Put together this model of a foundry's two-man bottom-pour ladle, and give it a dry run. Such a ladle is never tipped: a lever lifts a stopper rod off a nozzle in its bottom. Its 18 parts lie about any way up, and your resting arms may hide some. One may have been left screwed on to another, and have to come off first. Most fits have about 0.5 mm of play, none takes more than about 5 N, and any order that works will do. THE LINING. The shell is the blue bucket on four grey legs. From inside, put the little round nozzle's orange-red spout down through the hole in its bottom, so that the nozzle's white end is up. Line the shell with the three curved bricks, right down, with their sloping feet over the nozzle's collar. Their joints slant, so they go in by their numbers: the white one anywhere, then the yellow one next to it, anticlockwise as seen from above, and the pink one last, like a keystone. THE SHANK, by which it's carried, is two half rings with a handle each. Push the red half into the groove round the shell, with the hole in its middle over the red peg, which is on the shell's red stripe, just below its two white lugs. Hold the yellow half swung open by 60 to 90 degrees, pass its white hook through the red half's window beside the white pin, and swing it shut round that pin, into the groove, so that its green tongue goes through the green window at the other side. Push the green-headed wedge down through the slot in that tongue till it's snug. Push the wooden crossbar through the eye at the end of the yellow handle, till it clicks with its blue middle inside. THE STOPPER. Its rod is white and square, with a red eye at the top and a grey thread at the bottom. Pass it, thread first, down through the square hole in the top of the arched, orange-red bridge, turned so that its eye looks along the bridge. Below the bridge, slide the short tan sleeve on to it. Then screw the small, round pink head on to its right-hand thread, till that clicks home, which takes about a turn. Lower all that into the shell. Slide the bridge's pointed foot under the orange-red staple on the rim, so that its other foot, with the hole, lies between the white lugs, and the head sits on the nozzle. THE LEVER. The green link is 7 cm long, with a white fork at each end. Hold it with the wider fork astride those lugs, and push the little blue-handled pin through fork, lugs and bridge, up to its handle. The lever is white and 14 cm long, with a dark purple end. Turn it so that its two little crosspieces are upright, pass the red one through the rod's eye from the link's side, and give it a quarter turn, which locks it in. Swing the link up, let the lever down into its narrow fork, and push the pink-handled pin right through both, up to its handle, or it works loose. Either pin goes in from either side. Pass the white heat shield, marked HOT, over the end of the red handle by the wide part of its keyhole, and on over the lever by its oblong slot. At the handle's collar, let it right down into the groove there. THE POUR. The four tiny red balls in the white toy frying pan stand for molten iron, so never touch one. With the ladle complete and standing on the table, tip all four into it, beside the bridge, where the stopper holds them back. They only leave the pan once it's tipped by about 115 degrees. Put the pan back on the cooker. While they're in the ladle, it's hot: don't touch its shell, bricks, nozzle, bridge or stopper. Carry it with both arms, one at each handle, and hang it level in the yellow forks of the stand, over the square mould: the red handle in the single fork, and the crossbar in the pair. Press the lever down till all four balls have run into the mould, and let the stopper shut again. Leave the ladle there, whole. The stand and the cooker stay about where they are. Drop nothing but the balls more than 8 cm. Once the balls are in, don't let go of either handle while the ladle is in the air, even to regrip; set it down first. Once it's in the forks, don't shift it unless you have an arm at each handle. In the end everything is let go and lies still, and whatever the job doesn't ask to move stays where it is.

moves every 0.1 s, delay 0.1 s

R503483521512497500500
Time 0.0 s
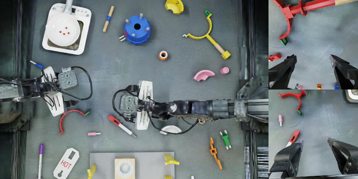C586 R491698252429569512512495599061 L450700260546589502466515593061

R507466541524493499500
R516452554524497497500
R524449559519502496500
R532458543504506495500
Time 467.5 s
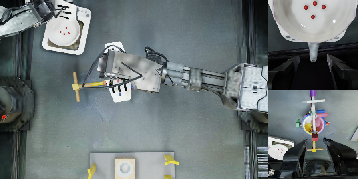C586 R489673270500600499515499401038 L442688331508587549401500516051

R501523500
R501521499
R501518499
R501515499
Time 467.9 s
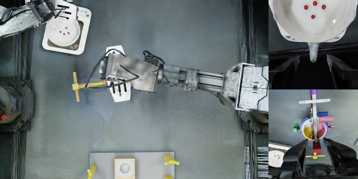C586 R489683270501600499515498401038 L442688331508587549401500516051

R501510499
R501507499
R501502499
R501498499
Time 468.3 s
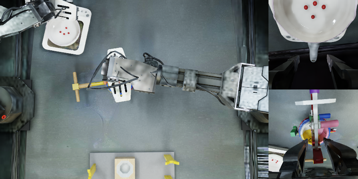C586 R489687270501600499515499401038 L442688331508587549401500516051

R501496499
R501495499
R501495499
R501495499
R501496500
R500497500
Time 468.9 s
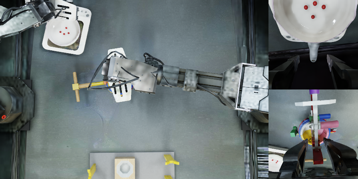C586 R489687270500600499515499401038 L442688331508587549401500516051

hold
hold
hold
R500500500500500500471
R500500500500500500471
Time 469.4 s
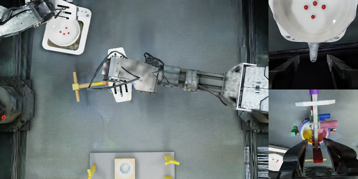C586 R489686270500600499515499401028 L442688331508587549401500516051

R500500500500500500482
R500500500500500500491
R500500500500500500491
R500500500500500500491
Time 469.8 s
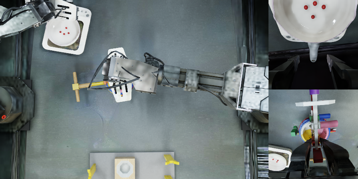C586 R489686270500600499515499401019 L442688331508587549401500516051

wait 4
R500495500
R500491500
R500487500
R498483500
R496485501
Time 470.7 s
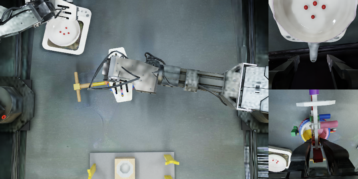C586 R490685270502600499515498401019 L442688331508587549401500516051

R496489501
R496492501
R497493501
R496493501
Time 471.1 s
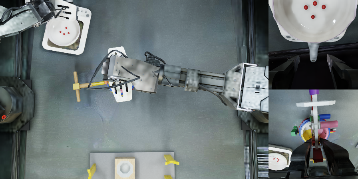C586 R490683270502600499515499401019 L442688331508587549401500516051

R497495500
R498497500
R500498500
hold
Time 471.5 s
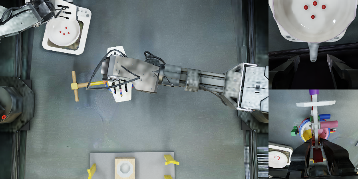C586 R489682270500600499515499401019 L442688331508587549401500516051

hold
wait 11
R500500499500494500490
R501499498500489501490
R501499498500483501490
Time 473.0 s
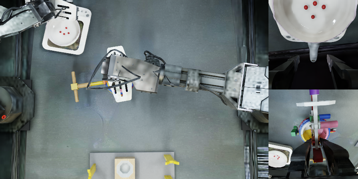C586 R489682270500600499520499402018 L442688331508587549401500516051

R500500497500481500490
R500500497500479500490
R500500496500477500490
R499500496500474500490
